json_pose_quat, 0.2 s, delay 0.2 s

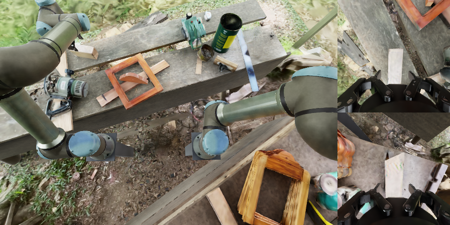R 19 -972 150, 0 0 -100, 75 -66 0, 88. L 629 477 98, -1 0 -100, -99 16 1, 87. Camera -75 -76 984, 28 -1 -96, -1 -100 1
{"right": {"position": [0.019, -0.972, 0.150], "rotation": [0.001, 0.911, 0.412, 0.001], "gripper": 0.088}, "left": {"position": [0.629, 0.477, 0.098], "rotation": [0.002, 0.646, -0.763, -0.002], "gripper": 0.087}}

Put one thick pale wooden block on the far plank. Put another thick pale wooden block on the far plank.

{"right": {"position": [0.019, -0.968, 0.124], "rotation": [0.000, 0.911, 0.412, 0.001]}, "left": {"position": [0.626, 0.478, 0.072], "rotation": [0.002, 0.640, -0.768, -0.002]}}
